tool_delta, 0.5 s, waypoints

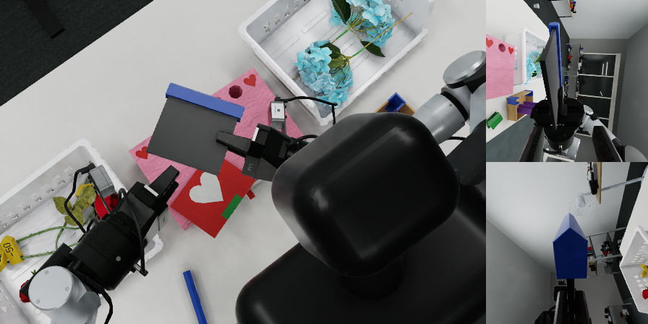R -36 1008 233, -94 -5 33, -11 98 -18, 5. L -118 962 153, 59 22 77, 12 -98 18, 50. Camera 1354, 0 98 19, 100 0 0

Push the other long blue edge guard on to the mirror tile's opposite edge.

R500500500500500500495 L373354501543449509501
